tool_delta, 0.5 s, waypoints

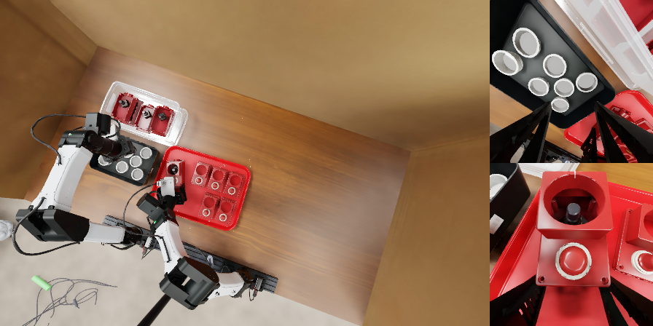R -312 921 -3, -1 79 62, 100 -1 2, 67. L -490 833 136, -3 100 1, 91 2 42, 63. Camera 944, 0 99 11, 100 0 0

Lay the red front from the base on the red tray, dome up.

R500500500500500500459 L389639450496488545520
